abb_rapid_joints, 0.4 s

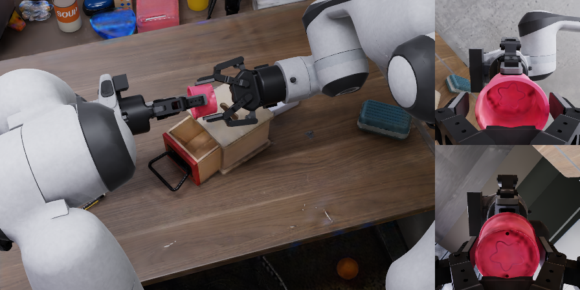R joints -3 17 4 -129 90 92 -51, 505 12 280, 0 100 0, -77 0 -64, 59. L joints 28 19 -26 -128 -82 95 49, 507 25 280, -1 -100 0, -63 0 78, 85. Camera -278 229 1212, 58 -18 -80, -29 -96 0
T_ROB_R: MoveAbsJ [-2.7,17.3,4.0,-128.6,90.2,91.5,-50.7], vmax, fine, tool0;
T_ROB_R: g_MoveTo 59.3;
T_ROB_L: MoveAbsJ [27.9,19.4,-25.9,-128.0,-82.1,95.0,49.1], vmax, fine, tool0;
T_ROB_L: g_MoveTo 84.7;

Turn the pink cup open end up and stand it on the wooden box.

T_ROB_R: MoveAbsJ [-2.6,17.3,4.0,-128.6,90.2,91.6,-50.7], vmax, fine, tool0;
T_ROB_R: g_MoveTo 19.5;
T_ROB_L: MoveAbsJ [28.5,19.1,-26.2,-128.2,-82.1,94.9,49.8], vmax, fine, tool0;
